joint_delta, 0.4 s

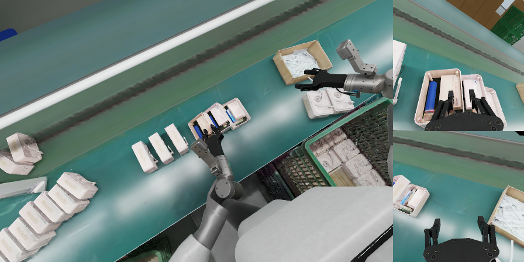R joints -28 28 45 -109 6 37 64, 355 -434 202, 73 31 -61, 37 -93 -3, 72. L joints -3 21 65 -102 -53 -21 44, 387 -37 108, 90 -28 -33, -4 -81 58, 30. Camera 218 123 815, 26 -15 -95, -51 -86 0

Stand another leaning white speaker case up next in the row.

L492462507562506487485491
